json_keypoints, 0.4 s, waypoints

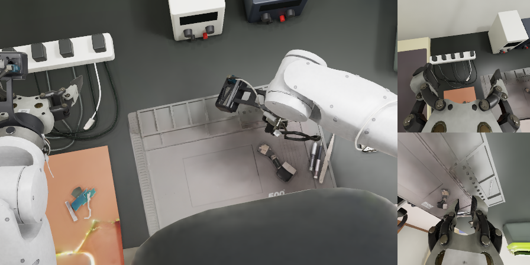R 371 -165 54, -1 1 -100, 85 -53 -2, 28. L 459 250 280, 81 -10 -57, -13 -99 -1, 121. Camera 190 26 1078, 17 -3 -99, -16 -99 0
{"right": {"points": [372.5, -166.2, 174.2, 350.6, -152.3, 54.7, 390.9, -177.6, 53.8]}, "left": {"points": [361.2, 261.5, 348.5, 449.5, 179.8, 278.7, 467.9, 319.2, 280.5]}}

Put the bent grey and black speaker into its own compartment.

{"right": {"points": [313.7, -140.6, 165.7, 293.7, -124.6, 45.9, 331.8, -155.1, 45.5]}}
